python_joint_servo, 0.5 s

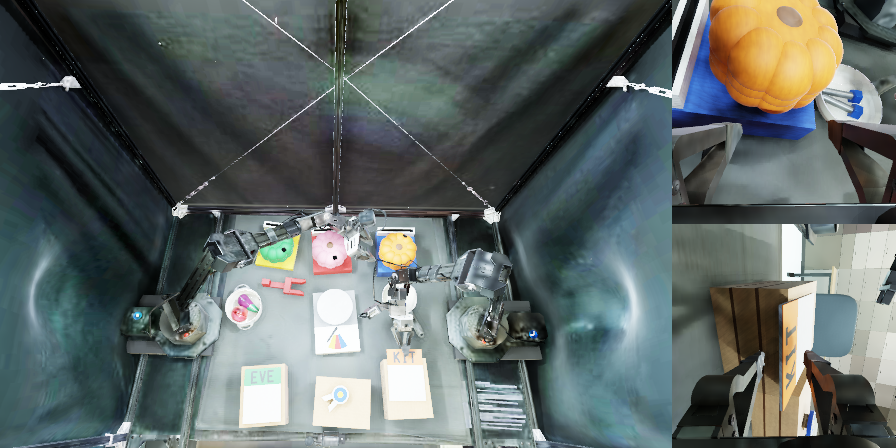R joints -27 17 43 58 85 -64, -79 -210 93, -94 -1 -34, -34 0 94, 36. L joints 34 40 -20 -57 45 57, 239 -123 99, -22 -76 -61, -94 0 35, 65. Camera -227 4 1244, 44 0 -90, 1 -100 1
right.servo_j([-0.464, 0.301, 0.749, 1.017, 1.475, -1.124])
right.gripper.move(0.036)
left.servo_j([0.593, 0.697, -0.348, -1.003, 0.788, 0.987])
left.gripper.move(0.065)

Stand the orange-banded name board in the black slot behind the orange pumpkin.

right.servo_j([-0.479, 0.334, 0.758, 1.045, 1.533, -1.148])
right.gripper.move(0.000)
